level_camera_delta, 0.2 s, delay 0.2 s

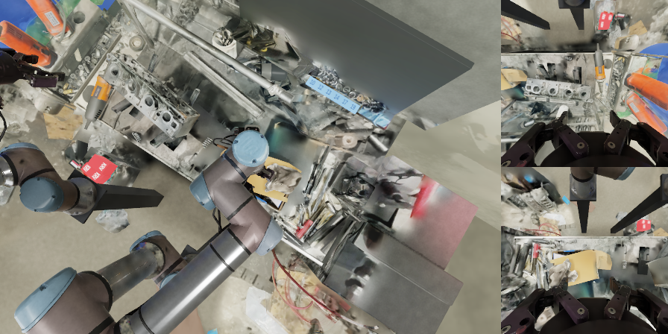R -2 893 109, 0 100 0, -84 0 54, 87. L -554 749 366, 28 86 42, -84 1 55, 88. Camera 1170, 0 99 12, 100 0 0

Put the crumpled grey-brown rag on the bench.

R514516503499527500501
